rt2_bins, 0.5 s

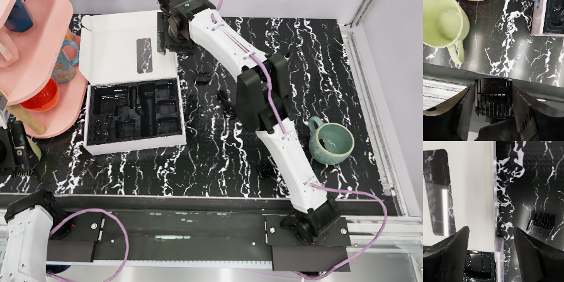R 500 52 117, 58 26 -77, 16 -97 -21, 56. L 117 352 167, 56 11 -82, 19 -98 0, 45. Camera -103 -67 724, 45 0 -90, 2 -100 1

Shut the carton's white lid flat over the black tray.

0 128 128 128 128 128 128 207 128 128 128 128 128 128 255
